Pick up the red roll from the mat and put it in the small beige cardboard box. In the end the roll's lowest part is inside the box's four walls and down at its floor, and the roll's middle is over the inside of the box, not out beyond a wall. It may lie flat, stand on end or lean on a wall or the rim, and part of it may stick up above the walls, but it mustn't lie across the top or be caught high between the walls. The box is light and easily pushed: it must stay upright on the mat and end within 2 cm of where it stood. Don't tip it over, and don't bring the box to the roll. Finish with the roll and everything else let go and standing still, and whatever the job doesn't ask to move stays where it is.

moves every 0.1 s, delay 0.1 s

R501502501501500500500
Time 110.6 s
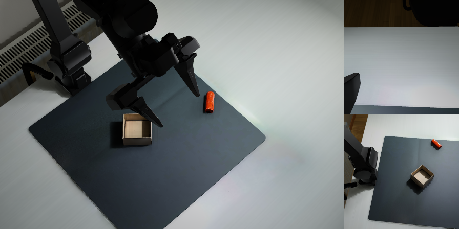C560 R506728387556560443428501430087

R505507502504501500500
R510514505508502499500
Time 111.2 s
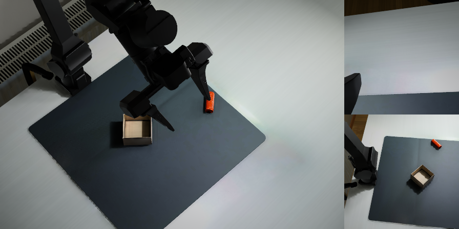C560 R512738390554569453425514435086

R523540523522508503500
R522543527522510504500
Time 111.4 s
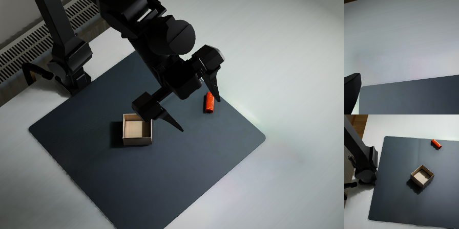C560 R518748396550578464421525444086

R521544531522511506500
R518545534522512508500
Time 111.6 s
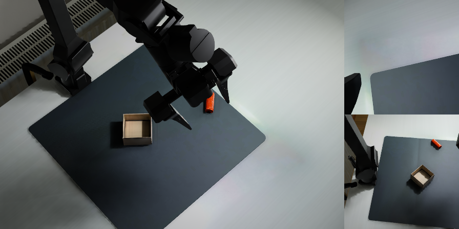C560 R522757402545585472416529455086

R514546535521513510500
R511544537519514511500
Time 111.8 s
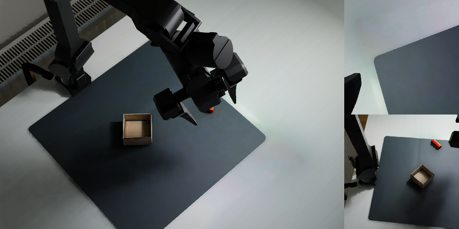C560 R525767409536591482410529467086

R507542536516515512500
R504539536513515513500
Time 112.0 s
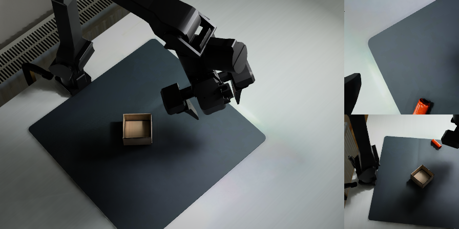C560 R527776416527596489405524480086

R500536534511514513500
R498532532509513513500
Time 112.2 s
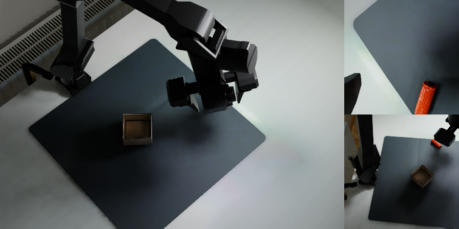C560 R527783423517598495402516491086

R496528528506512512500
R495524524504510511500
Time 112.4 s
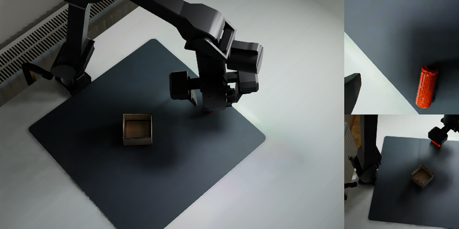C560 R526788428510599497400510498086

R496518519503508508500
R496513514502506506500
